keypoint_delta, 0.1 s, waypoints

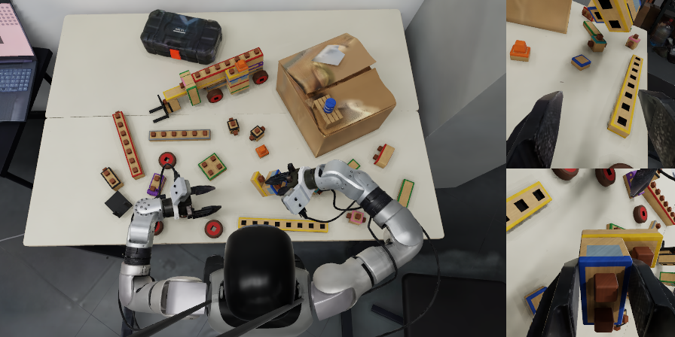R 40 884 248, -78 62 1, -52 -66 54, 31. L -114 919 228, 95 21 25, 30 -29 -91, 57. Camera 1034, -1 95 32, 100 1 0

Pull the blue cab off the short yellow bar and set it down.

R542520492441412516482447481 L550512522492424469530443459
